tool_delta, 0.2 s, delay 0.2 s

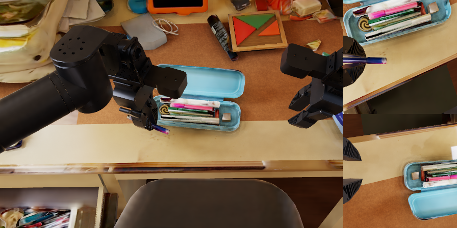R 227 755 479, -32 94 15, 21 -9 97, 28. L -94 800 497, 15 98 -8, -44 -1 -90, 11. Camera 860, -4 84 54, 100 5 0

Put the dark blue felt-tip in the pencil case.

R497500499500500500501 L560406515506500466493
